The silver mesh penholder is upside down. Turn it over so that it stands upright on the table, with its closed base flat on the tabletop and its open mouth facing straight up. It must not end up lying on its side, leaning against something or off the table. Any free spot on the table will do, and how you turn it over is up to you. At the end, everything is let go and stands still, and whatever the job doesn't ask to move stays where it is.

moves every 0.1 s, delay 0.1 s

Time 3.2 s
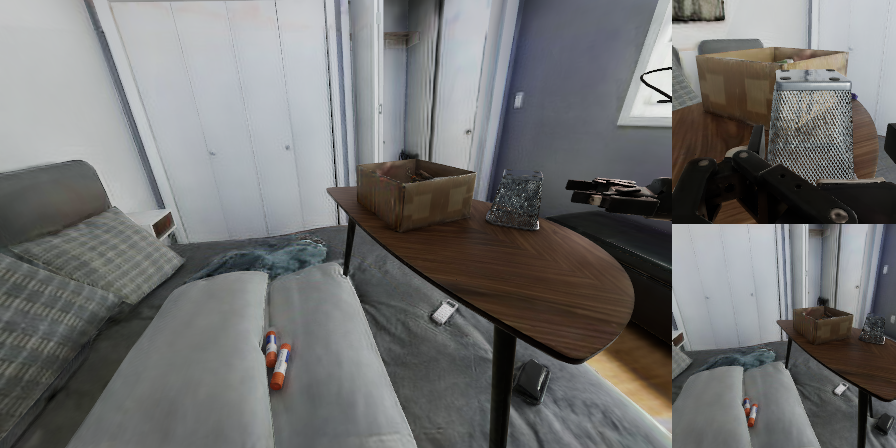C524 R616548383417500556556501583087e625451294

R501502501
R501502501
R501502501
R501502501
R501502501
R501502501
R501502501
R496501503
R491501506
R479500512
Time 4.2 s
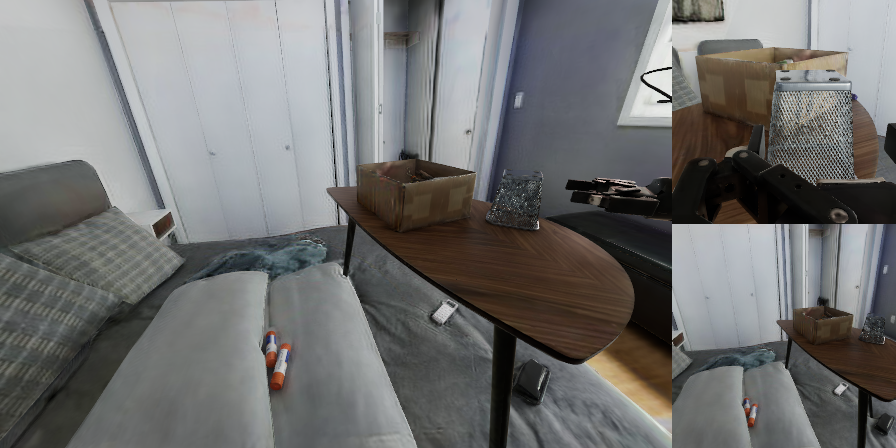C524 R616548383417500556556501583087e625451294

R470500517
R463499522
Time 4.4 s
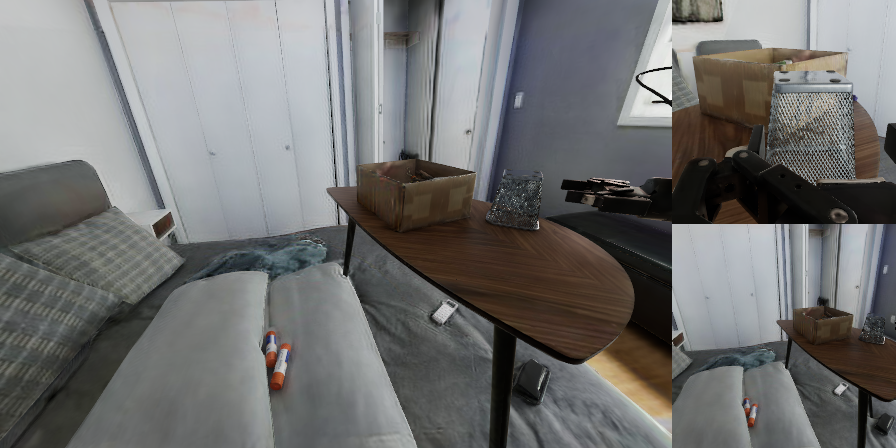C524 R613548385417500556556501583087e624451294

R460498524
R467497520
